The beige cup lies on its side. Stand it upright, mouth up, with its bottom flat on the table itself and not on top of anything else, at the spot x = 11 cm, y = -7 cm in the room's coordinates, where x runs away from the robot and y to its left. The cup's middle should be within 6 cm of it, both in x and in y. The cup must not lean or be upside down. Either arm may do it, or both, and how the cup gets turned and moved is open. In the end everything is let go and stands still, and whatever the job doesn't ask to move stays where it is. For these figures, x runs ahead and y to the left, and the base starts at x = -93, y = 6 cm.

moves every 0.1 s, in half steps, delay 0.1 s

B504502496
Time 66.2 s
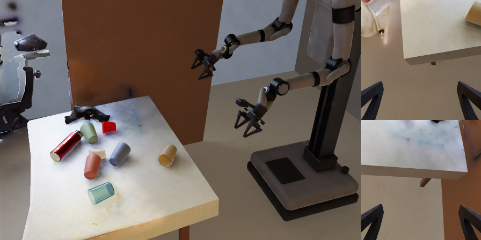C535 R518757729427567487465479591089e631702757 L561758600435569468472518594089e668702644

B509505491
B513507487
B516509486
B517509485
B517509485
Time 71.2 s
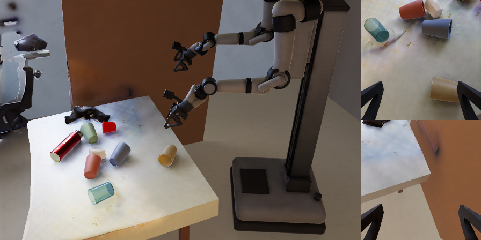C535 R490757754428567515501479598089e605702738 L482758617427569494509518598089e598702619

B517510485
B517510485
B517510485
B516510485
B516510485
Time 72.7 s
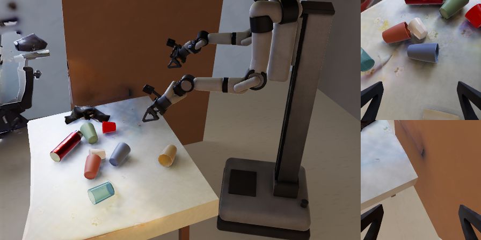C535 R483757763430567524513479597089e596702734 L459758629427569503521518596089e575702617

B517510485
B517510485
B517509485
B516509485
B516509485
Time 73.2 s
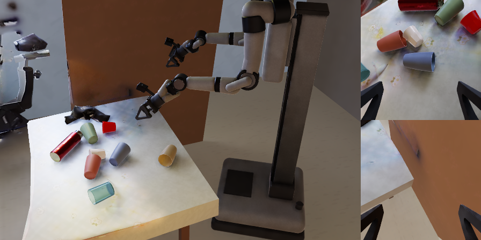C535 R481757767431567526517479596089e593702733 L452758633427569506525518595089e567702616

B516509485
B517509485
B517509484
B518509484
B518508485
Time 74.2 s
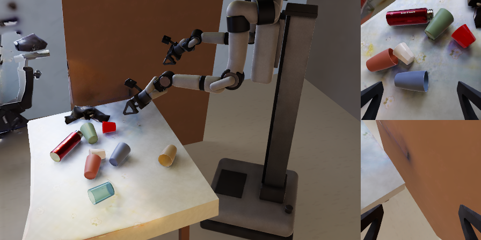C535 R478757773433567532524479595089e587702731 L439758642428569511532518593089e552702617

B517508485
B518509485
B518509485
B518509485
B518508485
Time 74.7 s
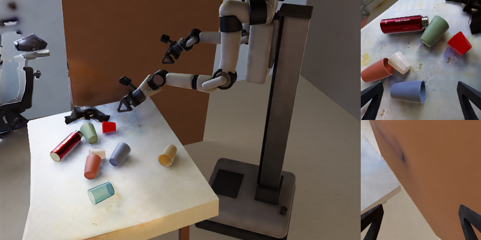C535 R476757777435567535528479594089e583702730 L431758648429569514536518592089e543702618

B517508485
B517508485
B517508485
B517508484
B518508485
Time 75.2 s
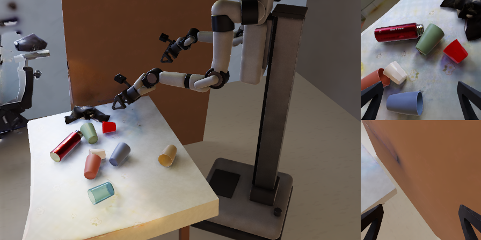C535 R475757781436567537532479593089e580702730 L425758654429569517539518590089e536702619

B518508485
B513506489
B509504494
B505502497
hold
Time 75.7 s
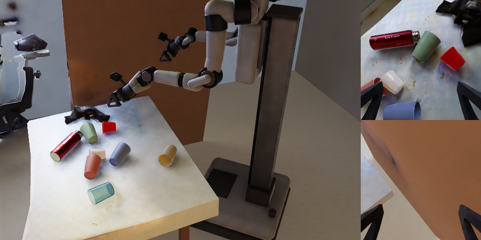C535 R474757784437567539534479592089e577702730 L420758658430569519542518589089e529702620

hold
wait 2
R500514500e500514500 L500514500e500514500
R500528500e500528500 L500528500e500528500
R500540500e500540500 L500540500e500540500
R500544500e500544500 L500544500e500544500
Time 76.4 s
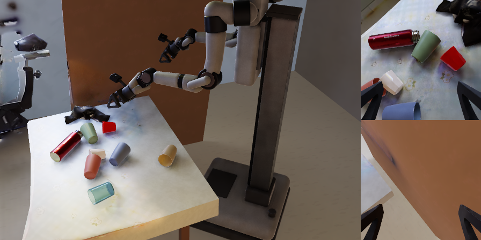C535 R474760784437567539535479592089e577704729 L420761658430569519542518589089e529704620

R500544500e500544500 L500546500e500544500
R500544500e500544500 L500544500e500544500
R500546500e500544500 L500544500e500544500
R500546500e500544500 L500544500e500544500
R500544500e500546500 L500546500e500546500
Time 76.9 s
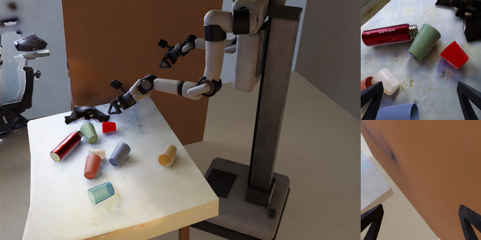C535 R474769784437567539535479592089e577713729 L420769658430569519542518589089e529713620

R500542500e500546500 L500544500e500546500
R500546500e500544500 L500544500e500544500
R500546500e500544500 L500544500e500544500
R500544500e500544500 L500544500e500544500
R500544500e500544500 L500546500e500544500
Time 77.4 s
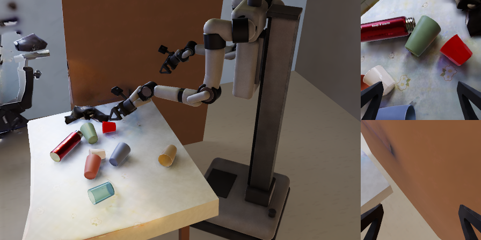C535 R474776784437567539535479592089e577721729 L420777658430569519542518589089e529721620

R500544500e500544500 L500544500e500544500
R500544500e500544500 L500544500e500544500
R500534500e500534500 L500534500e500534500
R500520500e500522500 L500520500e500522500
R497510499e500512500 L502514499e500512500
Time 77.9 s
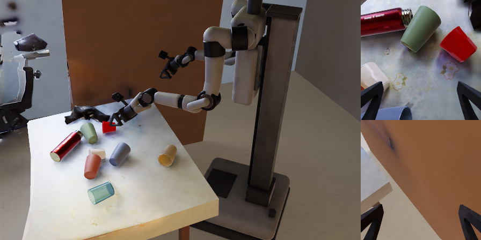C535 R474785784437567539535479592089e577729729 L420786658430569519542518589089e529729620

R500508500e501512502 L502510499e499512498
R500510500e501514502 L500510500e499512498
R500510500e500512500 L498510501e499512498
R500508500e500510500 L500508500e500510500
R500508500e501510502 L500510500e499510498
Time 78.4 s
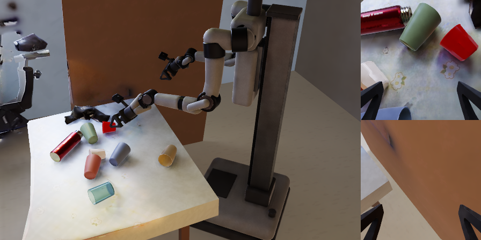C535 R474787784437567539535479591089e577731729 L420788658430569519542518589089e529731620

R500508500e501512502 L499510498e499512498
R500508500e501514502 L499510498e499514498
R500510500e500514500 L498508501e499514498
R500508500e500510500 L498506501e500510500
R500508500e501510502 L500506500e499510498
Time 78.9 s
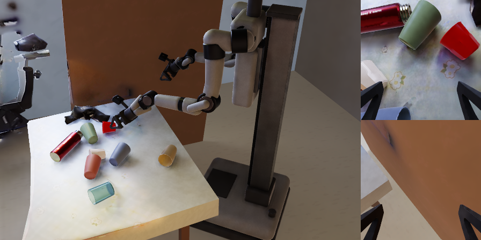C535 R474788784437567539535479591089e577732729 L420789658430569519542518589089e529732620

R500508500e501512502 L501508502e499512498
R498506501e501514502 L500510500e499514498
R500510500e501514502 L500508500e499514498
R500508500e500510500 L500506500e500510500
R500508500e500510500 L498506501e500510500
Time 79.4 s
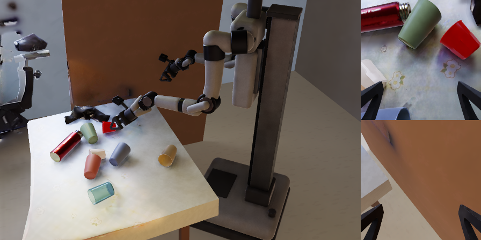C535 R474789784437567539535479591089e577733729 L420790658430569519542518589089e529733620

R500506500e501510502 L498506501e499510498
Re501510502 L501506502e499510498
R500504500e501508502 Le499508498
Re500504500 Le500504500
Re500502500 Le500502500
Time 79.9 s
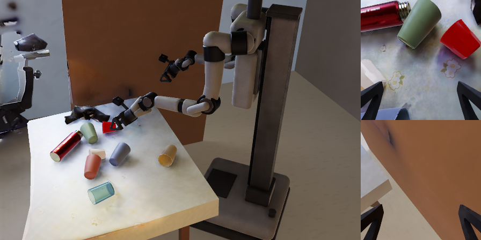C535 R474790784437567539535479592089e577734729 L420791658430569519542518589089e530734619

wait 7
L518502486500508500500
L536502473502514499500
L565512448500528496500
L584522433500536491500
L584516418499542494500
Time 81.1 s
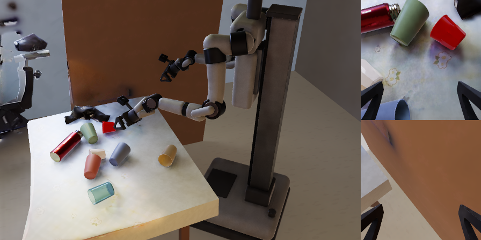C535 R474790784437567539535479591089e577734729 L428789655434568531555515582089e535734609

L578510425500546496500
L578510433501548493500
L575510437501548493500
L571508443502548495500
L572508445502548495500
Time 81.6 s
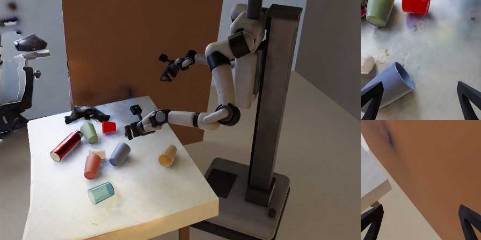C535 R474790784437567539535479591089e577734729 L445789639455569557584510554089e546725584

L569512444501548493500
L568516440501546493500
L565514443501546493500
L566512445501546493500
L564514446501546493500
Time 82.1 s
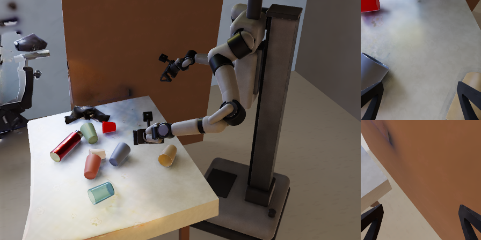C535 R474790784437567539535479591089e577734729 L462789628486568572599505514089e548716574

L562514447502546495500
L557516451502542495500
L554518459502540495500
L541516469501528497500
L529514476502520499500
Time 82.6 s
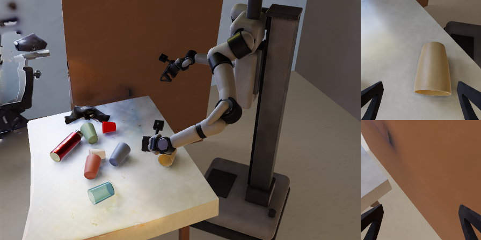C535 R474790784437567539535479591089e577734729 L477792617517565574597500478089e544713573

L516510487500510500500
L505508491
L498504496
L501504497
L501504497
hold
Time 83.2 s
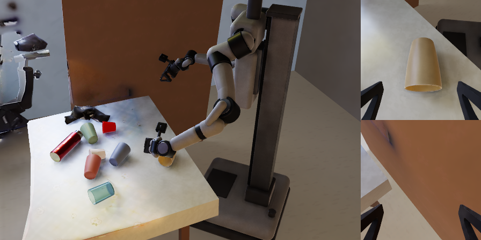C535 R474790784437567539535479591089e577734729 L480793615522565573596500471089e542713574

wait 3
L506522513
L510542524
L515562539502496499500
L515570546503494501500
L509564546503494501500
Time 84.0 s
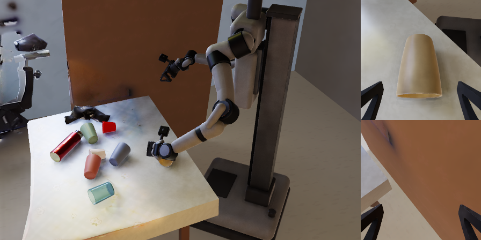C535 R474790784437567539535479591089e577734729 L483802619523566572596499471089e542717577

L505556541
L498540531
L496530526
L496516515503500501495
L497506508503500501495
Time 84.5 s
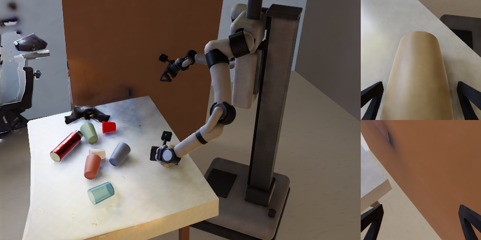C535 R474790784437567539535479591089e577734729 L485814627521566572596499473088e540724585

L497502503501500502495
L501504502500500500495
L501504502500498500495
L501502502502498499495
L499502503502500499495
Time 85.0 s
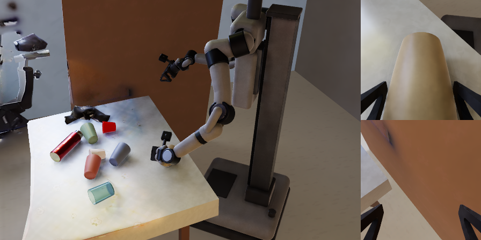C535 R474790784437567539535479591089e577734729 L484814627521565573596500472079e540724586

L500504500500500500495
L501502502500500500495
L501500502500500500495
L500502500500500500495
L502504499500500500495
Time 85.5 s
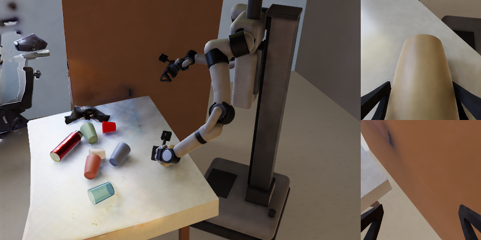C535 R474790784437567539535479591089e577734729 L484813628521565573596500472070e540725586

L501504497500500500495
L500504496499500498495
L500504496499500498495
L501504497500500500495
L502504499500500500495
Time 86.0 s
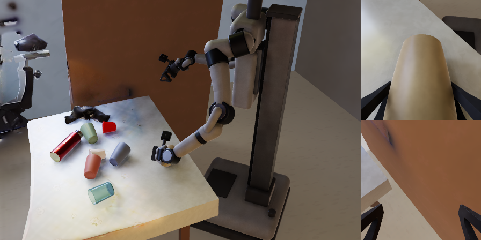C535 R474790784437567539535479591089e577734729 L484813628520565573596500473066e540724586

L502486499500500500508
L500466500
L502444499
L495434493
L498444494
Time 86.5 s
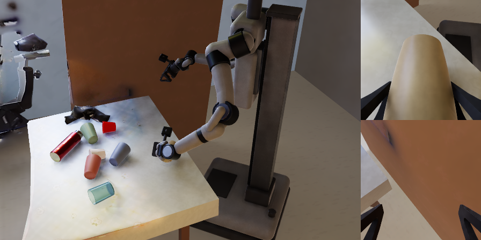C535 R474790784437567539535479591089e577734729 L485806628521564574596500472066e543721581

L503462497
L504482500
L499492503
L494496502
L493496503
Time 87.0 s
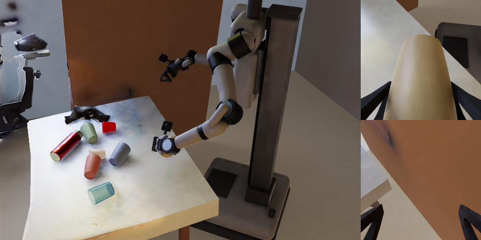C535 R474790784437567539535479591089e577734729 L486800628522565573596499472066e545716575

L493496503
L493496503
L494496502
L496498502
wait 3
L486496508492504506500
L472488516486510513500
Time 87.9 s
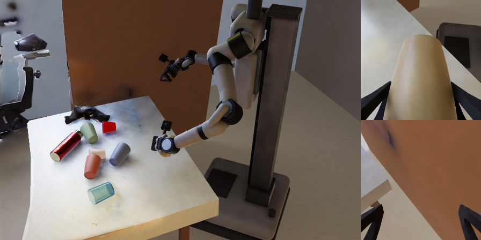C535 R474790784437567539535479591089e577734729 L485799628521565573596500472066e544716575

L446482532477518523500
L425480539469520529500
L414476553469524533500
L415482550469526533500
L415486550467524534500
